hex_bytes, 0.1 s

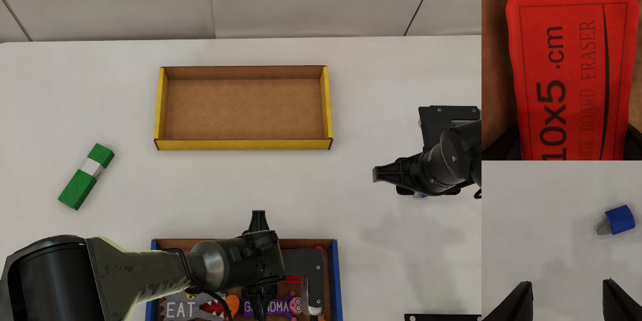R 260 729 276, 1 99 17, 100 0 -1, 40. L 14 827 165, 2 98 18, 0 18 -98, 54. Camera 857, -2 92 40, 100 2 0

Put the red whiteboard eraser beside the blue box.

8008008008008008009A07FC80A806800800800DEA
